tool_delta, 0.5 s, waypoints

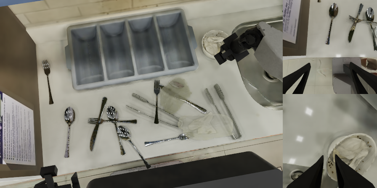R 349 946 461, -24 97 10, -55 -22 80, 27. L -268 881 -34, -8 82 56, 99 -1 16, 89. Camera 991, 0 96 29, 100 0 0

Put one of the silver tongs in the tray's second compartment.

R543461435513497469549 L500500500500501500500
